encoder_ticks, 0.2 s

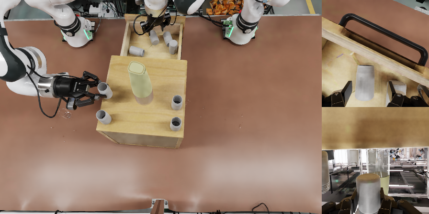R joints 10 8 -2 -122 101 101 49, 561 -183 408, 10 99 -1, -99 10 1, 40. L joints -33 5 -35 -115 -10 117 95, 179 -5 275, -20 -5 -98, -34 94 2, 66. Camera 854 37 1046, -34 -2 -94, 0 100 -2
2163,2141,2030,654,3196,3195,2604,40,1668,2102,1650,738,1936,3379,3134,66

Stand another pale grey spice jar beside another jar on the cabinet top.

2161,2170,2029,674,3191,3183,2596,0,1660,2113,1649,753,1969,3394,3101,67
